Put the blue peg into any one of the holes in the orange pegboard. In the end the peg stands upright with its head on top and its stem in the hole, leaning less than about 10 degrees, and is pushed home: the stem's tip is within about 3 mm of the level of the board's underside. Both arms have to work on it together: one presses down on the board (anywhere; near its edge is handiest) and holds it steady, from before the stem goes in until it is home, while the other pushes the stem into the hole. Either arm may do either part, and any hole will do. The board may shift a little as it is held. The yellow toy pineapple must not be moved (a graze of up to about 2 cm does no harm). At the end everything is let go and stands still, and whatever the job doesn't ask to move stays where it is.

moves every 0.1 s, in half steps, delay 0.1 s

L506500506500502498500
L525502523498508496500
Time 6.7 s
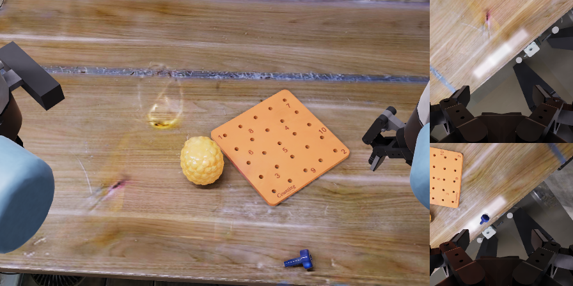C557 R562646328500600502572501431085 L436648333498600499571501430085

L551506547495518490500
L581514573495528484500
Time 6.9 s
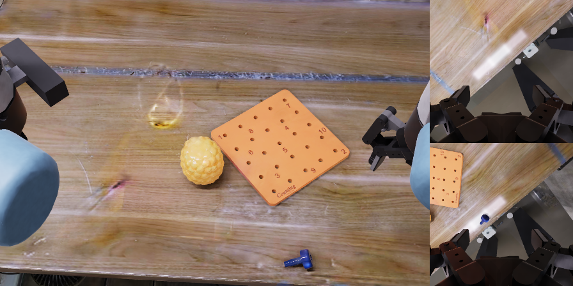C557 R562646328500600502572501431085 L439648335499600499569500428085

L606522594495536480500
L627534613495542476500
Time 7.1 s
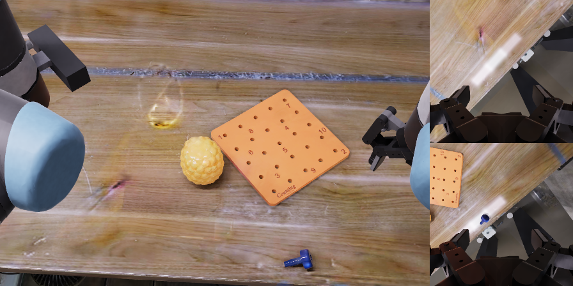C557 R562646328500600502572501431085 L446649343505600497562495421085

L642548626494548472500
L654568635496552468500
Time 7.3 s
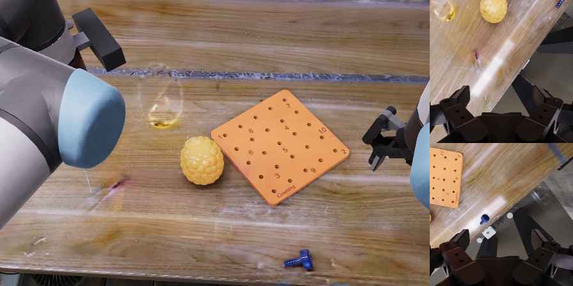C557 R562646328500600502572501431085 L459652353512599494550489414085

L665586636500554466500
L666604634502556464500
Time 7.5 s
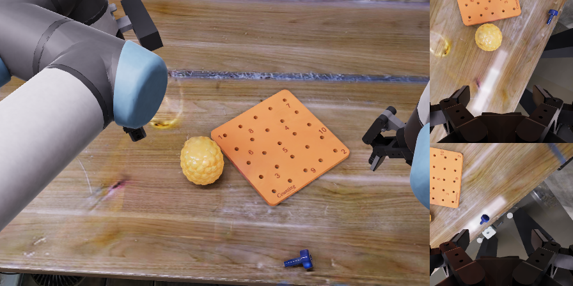C557 R562646328500600502572501431085 L473659366521597491533484407085

L662620624504556464500
L655634615506556462500
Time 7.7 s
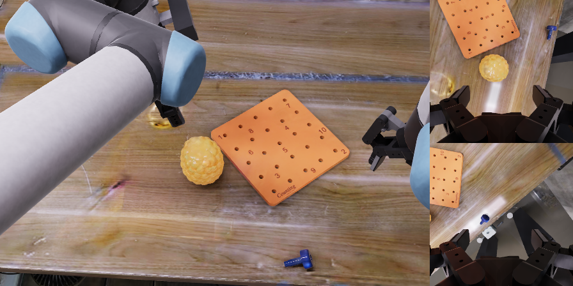C557 R562646328500600502572501431085 L489668379531594487514482403085

L644644597508552463500
L629646582510548463500
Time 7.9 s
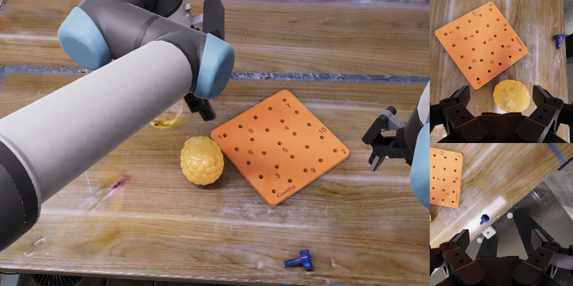C557 R562646328500600502572501431085 L503680389539590483494484401085

L612642563510542467500
L591630549510536469500
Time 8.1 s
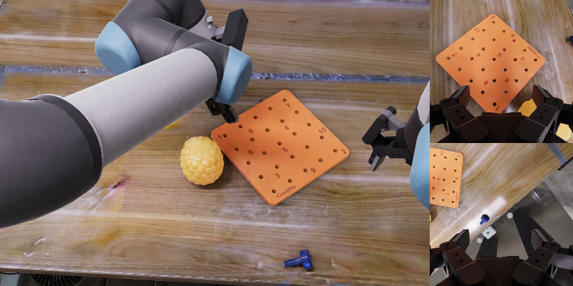C557 R562646328500600502572501431085 L515694397547586480478489403085

L570612532509528475500
L551588519507522482500
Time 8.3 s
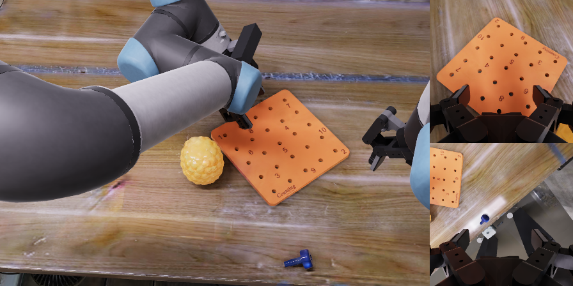C557 R562646328500600502572501431085 L523705401553582477467495406085

L531556508503514490500
L514526503500506496500
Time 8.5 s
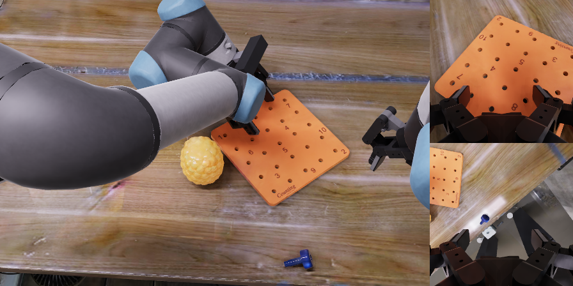C557 R562646328500600502572501431085 L527712403556579476460499408085

L502508500
L500504498
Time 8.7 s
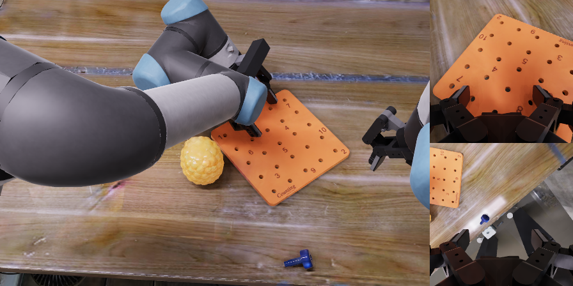C557 R562646328500600502572501431085 L528714403556579475459500409085

L500504496
L500504496
L498506496
L498504498
L500504498
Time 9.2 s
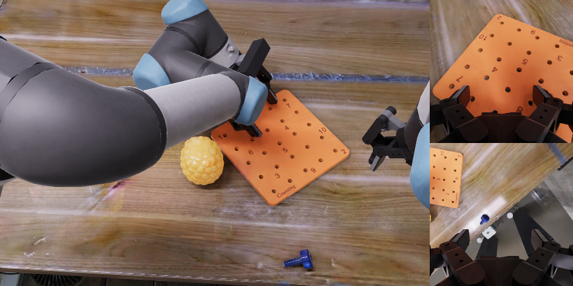C557 R562646328500600502572501431085 L528714403556579475459500409085

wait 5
R500504502500496500500
R498508502500490502500
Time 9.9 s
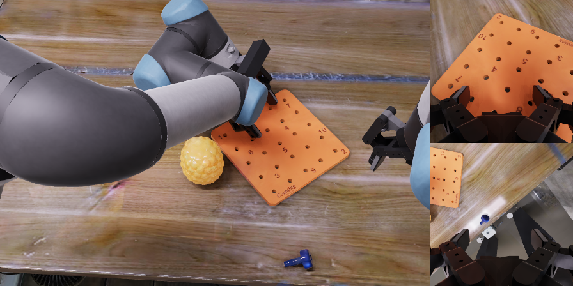C557 R562646328500600502572501431085 L528714403556579474459499409085

R498514504498484502500
R498520506498480504500
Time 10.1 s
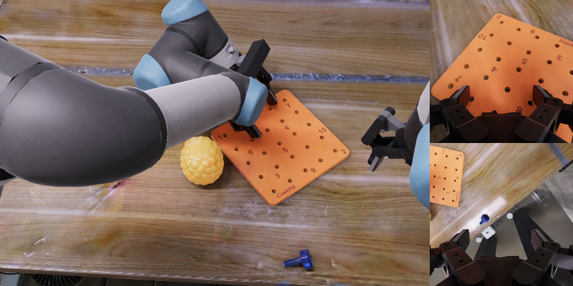C557 R562647328500600502574501432085 L528714403556579474459499409085

R498526508498476504500
R496530508498472506500
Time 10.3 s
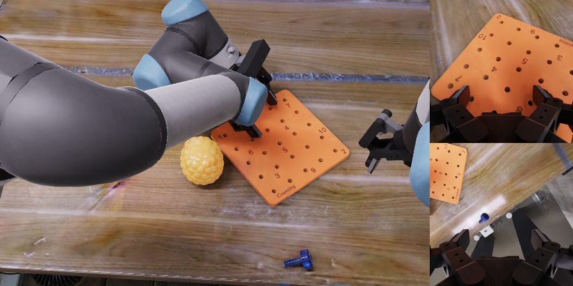C557 R561649329499600501579502438085 L528714403556579474459499409085

R494532508498468506500
R494536508498464508500
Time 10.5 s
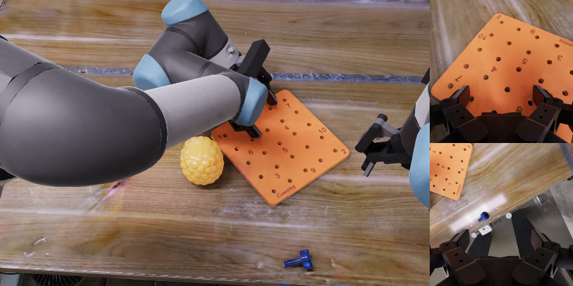C557 R561651330497600501584503446085 L528714403556579474459499409085

R494540508500462508500
R494542508500458508500
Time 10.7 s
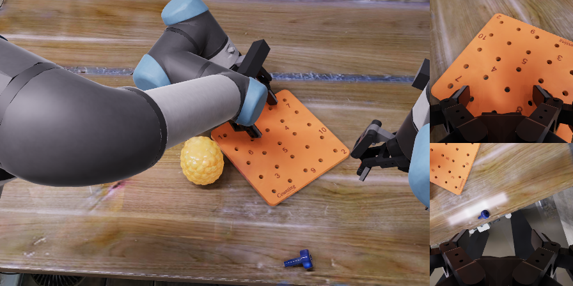C557 R561654331495600500590505456085 L528714403556579474459499409085

R494544508500456508500
R492546508501452510500
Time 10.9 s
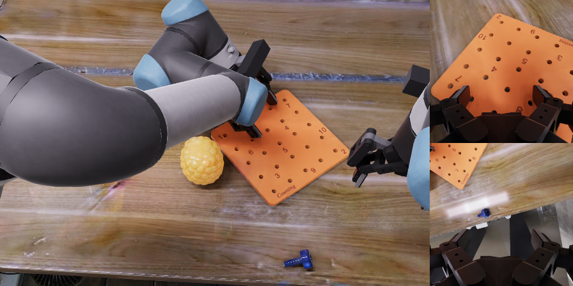C557 R560658332492600500595507469085 L528714403556579474459499409085

R492550508503450512500
R490552507503448512500
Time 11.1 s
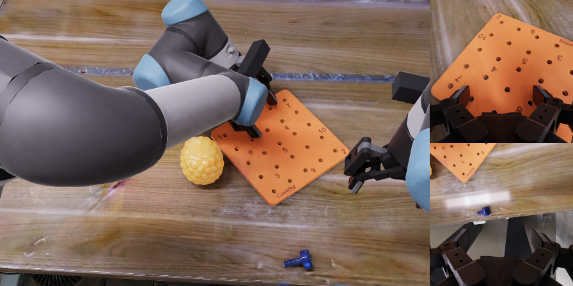C557 R560662333489599499598510484085 L528714403556579474459499409085

R490552507505448512500
R488552505505446512500
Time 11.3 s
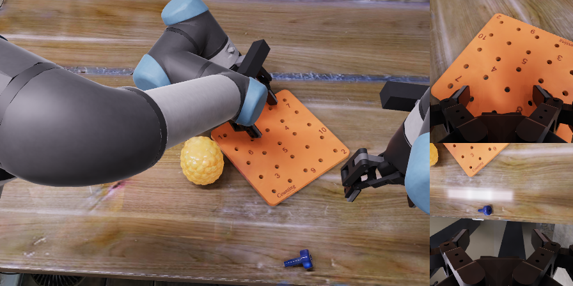C557 R559666333486599498599514501085 L528714403556579474459499409085

R488552505507444514500
R488552503509444513500
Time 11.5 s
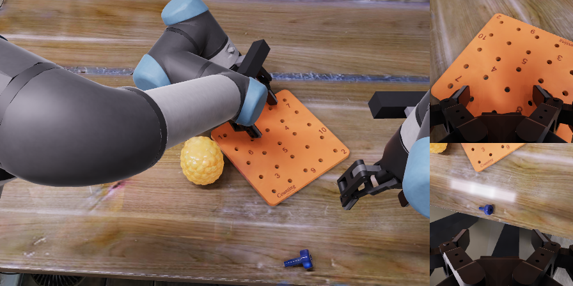C557 R558671334482598497597518519085 L528714403556579474459499409085

R486552501509446513500
R486552499511446513500
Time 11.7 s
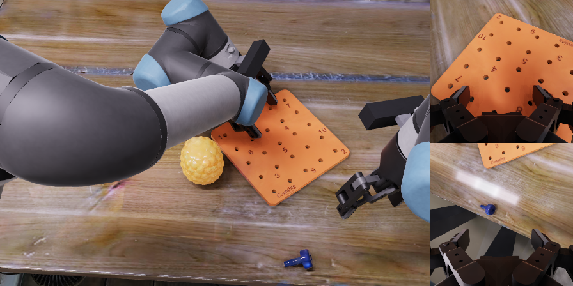C557 R557675335479598497591521536085 L528714403556579474459499409085

R486552499511446513500
R486552499513444515500
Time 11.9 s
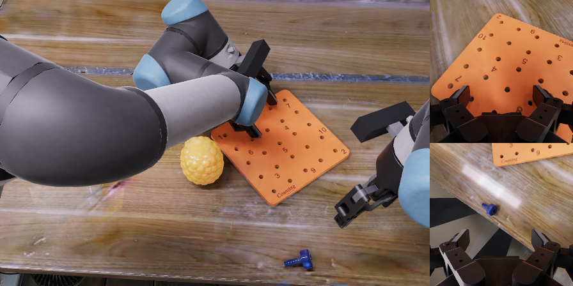C557 R556679335476597496585523548085 L528714403556579474459499409085

R484550497513446515500
R484548495515448515500
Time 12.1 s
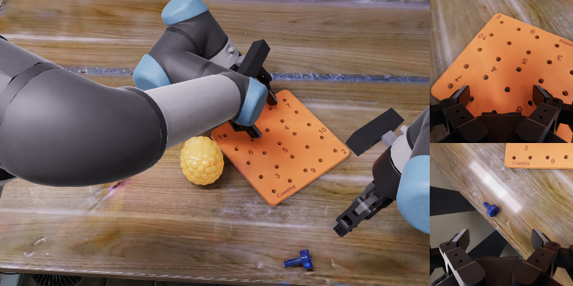C557 R555683335473596495574524563085 L528714403556579474459499409085

R482544495515450513500
R484544495515452513500
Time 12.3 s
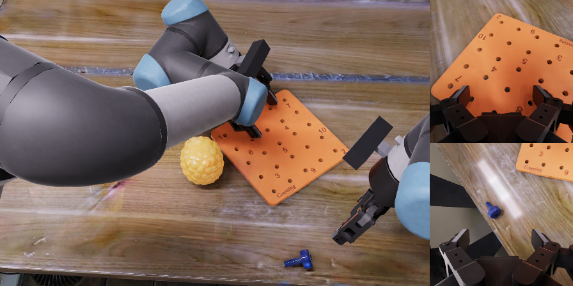C557 R553688335468595495557523579085 L528714403556579474459499409085

R484542493515454513500
R484540493517456513500
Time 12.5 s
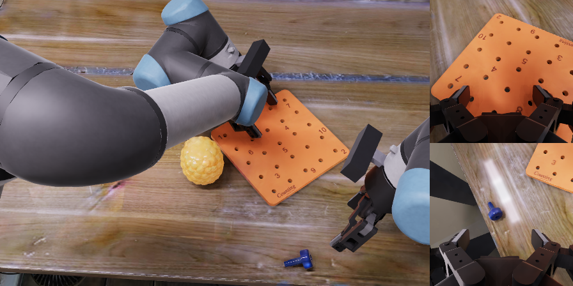C557 R551692334465594494543521588085 L528714403556579474459499409085

R482536493517458513500
R484534493515460511500
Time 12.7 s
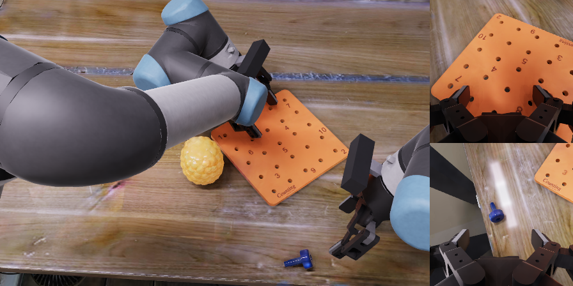C557 R550695334463593494533519593085 L528714403556579474459499409085

R485532491515464511500
R485530491515466511500
